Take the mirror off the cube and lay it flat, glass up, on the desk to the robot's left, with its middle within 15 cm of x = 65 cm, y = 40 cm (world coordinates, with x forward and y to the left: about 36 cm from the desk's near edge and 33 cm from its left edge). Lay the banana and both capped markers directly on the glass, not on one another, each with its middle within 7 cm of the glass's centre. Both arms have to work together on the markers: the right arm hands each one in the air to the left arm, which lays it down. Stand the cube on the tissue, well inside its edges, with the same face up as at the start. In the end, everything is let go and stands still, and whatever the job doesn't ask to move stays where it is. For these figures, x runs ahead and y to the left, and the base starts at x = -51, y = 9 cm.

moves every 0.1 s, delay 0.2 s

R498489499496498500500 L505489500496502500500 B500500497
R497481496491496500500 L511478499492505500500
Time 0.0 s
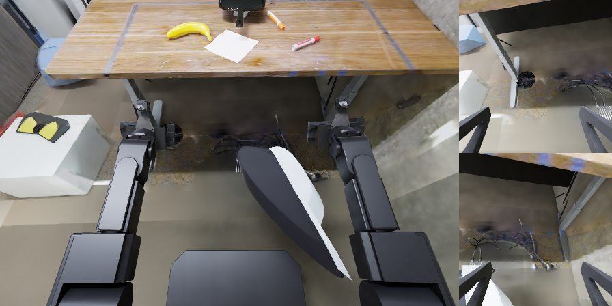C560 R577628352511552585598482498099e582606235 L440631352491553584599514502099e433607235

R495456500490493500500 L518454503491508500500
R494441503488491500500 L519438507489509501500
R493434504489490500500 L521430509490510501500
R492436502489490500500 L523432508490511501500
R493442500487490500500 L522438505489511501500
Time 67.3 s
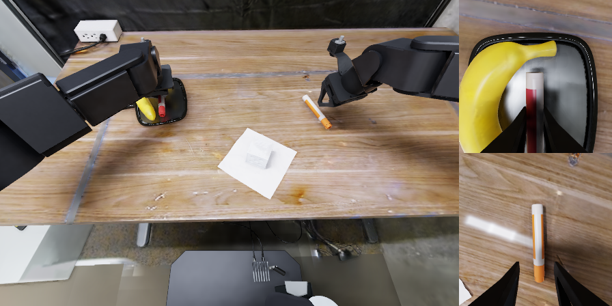C561 R563602345486594533593501535038e623525284 L448614362493594534598500521017e408557288

R504505500 L499504499
R504504500 L500502499
R502502500
hold
hold
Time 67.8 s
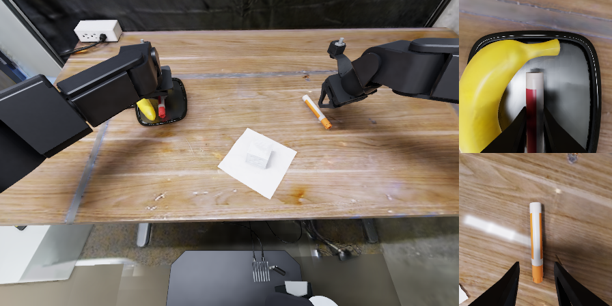C561 R564603344487594532594501535038e623525284 L448615361493594533598500522017e408558288

hold
R501501500500500499517 L500501500500500500515
R501501500500500499517 L500501500500500500515
R500500500500500500510 L500500500500500500514
hold
hold
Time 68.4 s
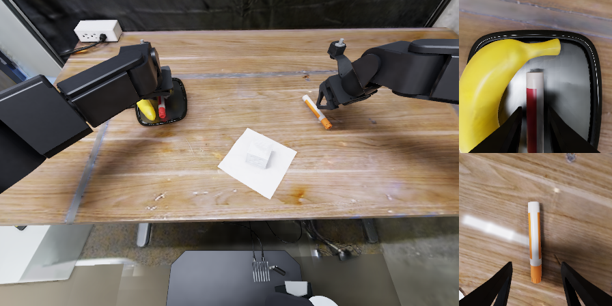C561 R565604344488594533594500535055e623525285 L448615361493594533598500522030e408558288

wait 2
R500509500 L500485500
R501516500500499500500 L500473500
R501517498 L500471504
R502514498 L498470505503501501500
R502512500 L493477501
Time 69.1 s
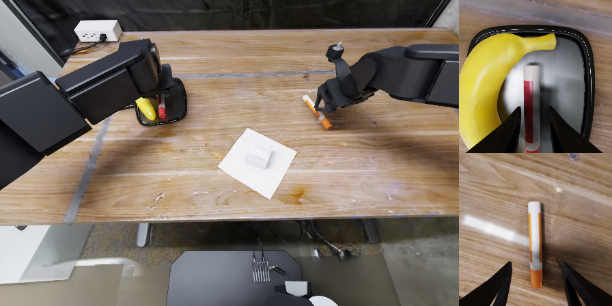C561 R565608344488594532593500536055e623527285 L451609361495595532598498521030e407556289

R502513499500499499500 L493477502502501502500
R502513498 L494477503503501502500
R501510499 L494481502502500502500
R501508499 L494486501
R501507499 L494487502
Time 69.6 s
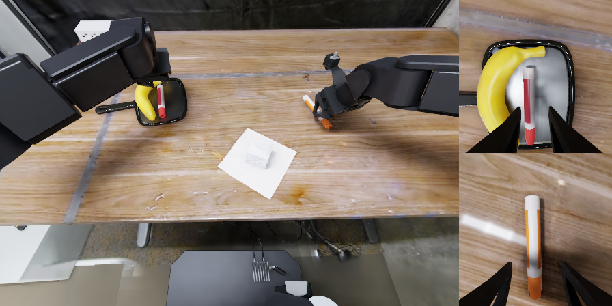C561 R565612345488594533593500536055e622529285 L450602361495595531598499521030e406551290

R501507499500499499500 L494487502e494482503
R501507498 L494486502e494481503
R501507498 L492484502502501503500
R501505499 L494489502
R501504499 L494494500
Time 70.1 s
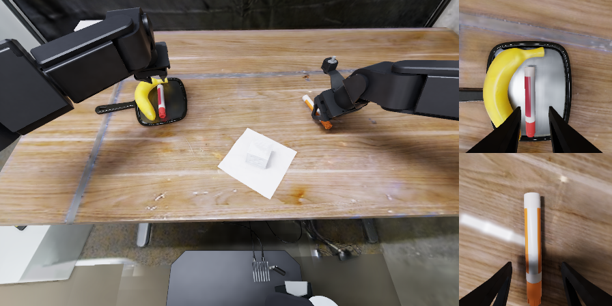C561 R565614344488594533593499537055e621530286 L450597361494595532598499521030e405546292

R501503499 L494495501
R500502499 L494495501
R501502499 L494495501
R500502499 L494495501
R500502499 L495496501
L497498501
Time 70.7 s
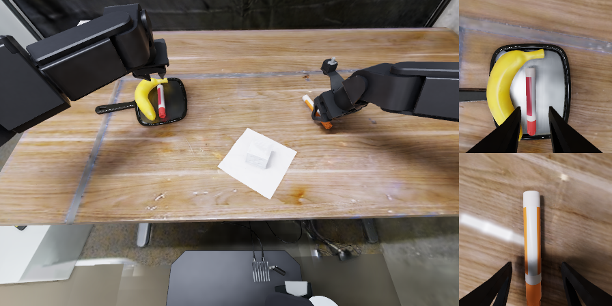C561 R566615344488594533593499537055e621531286 L449597361493594532598500521030e405545292

hold
hold
hold
R501500500500499500460 L500499500500500500523
R501500500500499500460 L500500500500500500523
R501500500500500500460 L500500500500500500513
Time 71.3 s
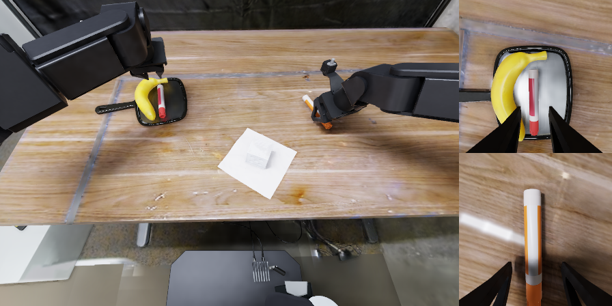C561 R565615344488594533593499538041e621531286 L449596361493594533598500521040e404545291

R501500500500500500479
R501499500500500500483
R501499500500500500483
R501499500500500500483
R500488500500501501490 L507497497502501497500
R498476500500501502490 L514493495504503493500
R488467497502500508490 L523489490505505489500
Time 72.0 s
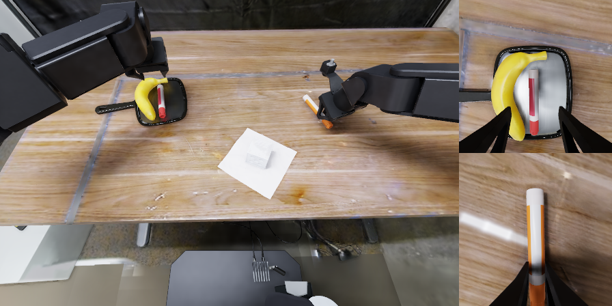C561 R565615344488594532593499538017e622530285 L449595361493594534598500521052e404545291

R480459498505501514490 L527491486505506488500
R482467498504501512490 L522494488504505490500
R479472496504500512490 L524492487505505489500
R474473495505501516490 L527489486506505487500
R472472493505501518490e511511485 L533487483506507485500
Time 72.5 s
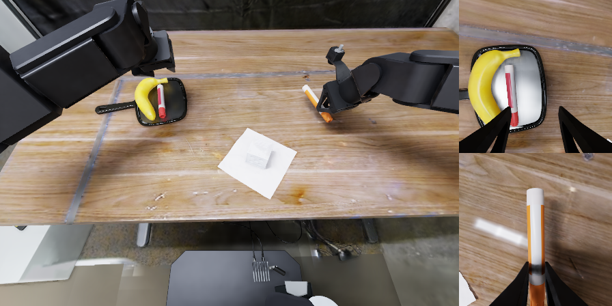C561 R559604342475590536592511536017e625529281 L459589358511589544598482512052e402550287

R473477490504501518490 L534486484507508485500
R471480489503501519490 L535485484508508485500
R472477490504500518490 L535486483507507485500
R473476491505501518490 L537486483507508485500
R474477490504501517490 L540485483507509485500
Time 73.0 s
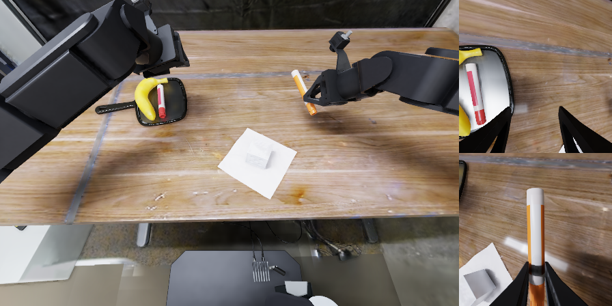C561 R545593341450575544586535536017e628533277 L472581352535577554592460498052e401560281

R474478489504500517490 L538485483507508485500
R473476491504500518490 L537485484507507484500
R472477490504501518490 L536485483506508484500
R471477490504501518490e497523495 L536486483506508485500
R467476488504499518490e494525497 L534485484507507485500e521530489
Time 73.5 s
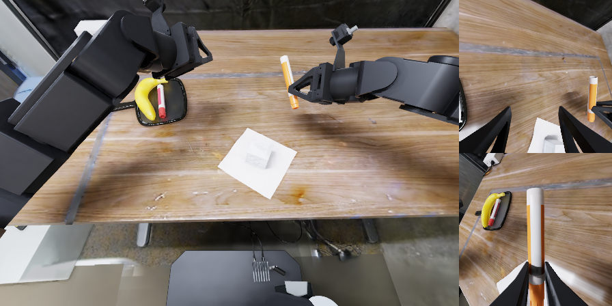C561 R534584338434554552574555537017e629540274 L488573346558557558578441479052e405571276

R464475488504499519490 L535485484506507484500e523530489
R476482491502498512490 L523493489503504490500
R481485492501498509490 L519494492502504492500
R483484494502500508490 L520492493503504491500
R479484492502499508490 L523495492502504491500
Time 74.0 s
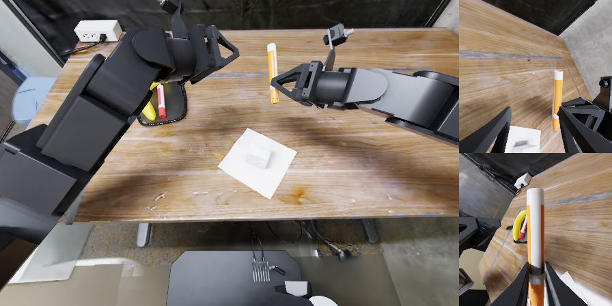C561 R523577335424536555561568540017e627548274 L500566341572538558564432464052e412580272

R482487491501498506490 L517499493500503494500
R487489494500499505490 L513502497499502496500
R489489495500500504490 L513504499499501496500
R487488494500499503490 L515506499499501496500
R487488493500498503490 L514508499498501497500
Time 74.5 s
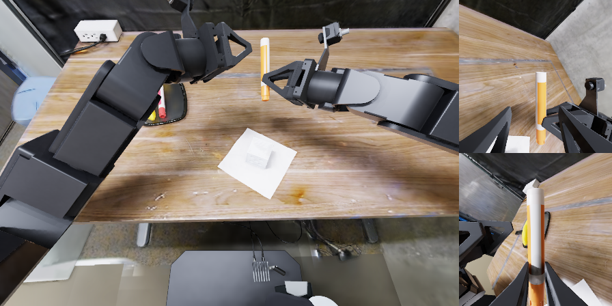C561 R518574334423529556557571541017e625550275 L507563339577529556557429458052e415583272

R489488495501498503490 L512509500
R490488496501499503490 L511508500499501498500
R490488496501499503490 L512507500
R490487495501499503490 L510508500
R493489496 L508507500
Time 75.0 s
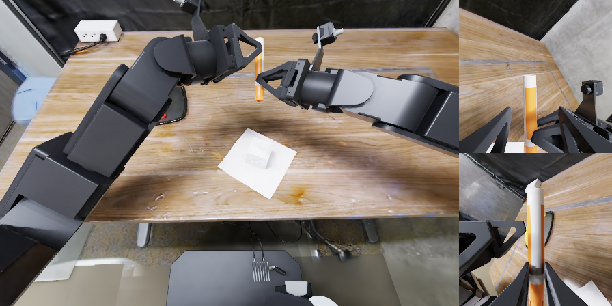C561 R514573332422529556556572541017e623551277 L511564339579526556554428456052e418585272

R494490497500498503490 L505505500
R495491498 L503505501e507506496
R497492499 L503505500e507506496
R497493499 L504505500498500498500
R497493499 L502503500
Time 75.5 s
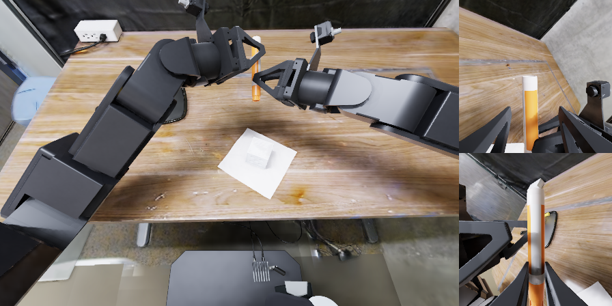C561 R513572331421528555555572542017e622552277 L513565339579527555554428457052e420586272

R497494499 L500501501
R497496498
R498498498
R499499499
hold
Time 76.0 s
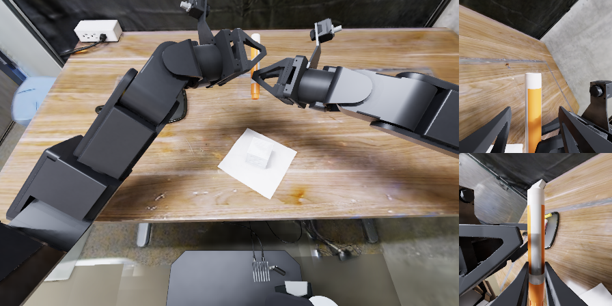C561 R513571331421527555554573542017e622552277 L513565339579526555554427458052e421587272

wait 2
L500500500500500500460
L500501500500500500460
L500501500500500500461
L500500499500500500481
L501500499500500500484
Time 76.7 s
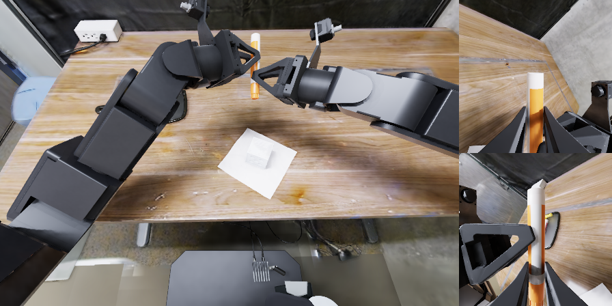C561 R512570331421527555554573542017e622552277 L513566340579526555554427458017e421587272

L501499499500500500484
L501500499500501500484
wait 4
R500500500500500500524
R500500500500500500523
R500500500500501500520
hold
hold
